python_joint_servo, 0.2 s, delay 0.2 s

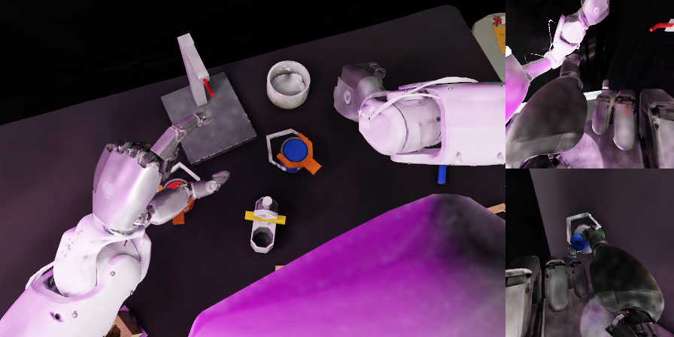R joints 90 -46 -30 96 -140 27 -23, 513 -255 74, 40 -63 -66, -84 -55 1, 30, tips -42 -77 194, -40 -121 199, -24 -81 96, -2 -80 89, 17 -88 80. L joints 45 -67 21 112 -89 -47 22, 401 78 282, 27 -92 -27, 74 1 68, 72, tips -50 59 189, -52 147 194, -24 86 93, -4 87 86, 15 92 76. Camera 187 88 795, 31 -10 -94, -31 -95 0
right.servo_j([1.562, -0.797, -0.517, 1.671, -2.437, 0.472, -0.398])
right.gripper.move(0.030)
right.move_thumb(-0.042, -0.077, 0.194)
right.move_index(-0.040, -0.121, 0.199)
right.move_middle(-0.024, -0.081, 0.096)
right.move_ring(-0.002, -0.080, 0.089)
right.move_little(0.017, -0.088, 0.080)
left.servo_j([0.790, -1.163, 0.366, 1.947, -1.558, -0.819, 0.381])
left.gripper.move(0.072)
left.move_thumb(-0.050, 0.059, 0.189)
left.move_index(-0.052, 0.147, 0.194)
left.move_middle(-0.024, 0.086, 0.093)
left.move_ring(-0.004, 0.087, 0.086)
left.move_little(0.015, 0.092, 0.076)

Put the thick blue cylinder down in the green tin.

right.servo_j([1.579, -0.789, -0.536, 1.670, -2.424, 0.465, -0.407])
right.gripper.move(0.019)
right.move_thumb(-0.043, -0.076, 0.195)
left.gripper.move(0.074)
left.move_index(-0.052, 0.147, 0.195)
